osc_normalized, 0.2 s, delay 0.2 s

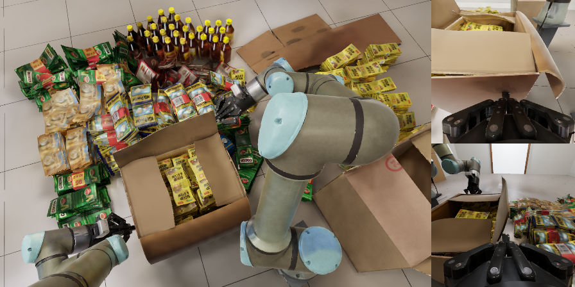R 527 -238 341, 10 84 -53, 99 -11 0, 0. L 353 179 241, -11 -70 -71, -99 15 0, 1. Camera 89 12 1247, 36 -21 -91, -51 -86 0

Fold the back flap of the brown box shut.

[-0.071, 0.014, 0.022, -0.014, 0.001, 0.003, 1.00, 0.000, 0.000, 0.000, 0.000, 0.000, 0.000, 1.00]
